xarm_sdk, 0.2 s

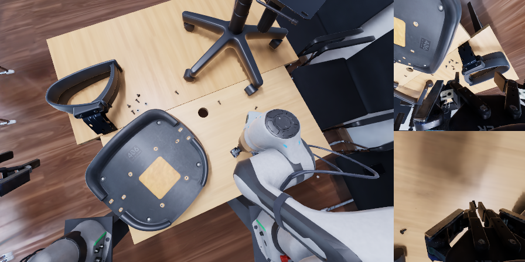R 327 -262 89, -8 -5 -100, -51 86 0, 14. L 319 379 318, 45 -15 -88, 33 94 1, 71. Camera 290 -54 742, 18 -4 -98, -6 -100 3
right.set_servo_cartesian([327.2, -261.9, 88.9, -180.0, -5.4, -149.1])
right.set_gripper_position(130)
left.set_servo_cartesian([319.4, 378.9, 318.4, 179.6, 28.2, 160.7])
left.set_gripper_position(683)

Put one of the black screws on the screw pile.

right.set_servo_cartesian([358.7, -219.4, 83.7, -181.1, -4.5, -145.1])
right.set_gripper_position(0)
left.set_servo_cartesian([319.3, 379.0, 318.3, 179.6, 28.2, 160.7])
left.set_gripper_position(679)
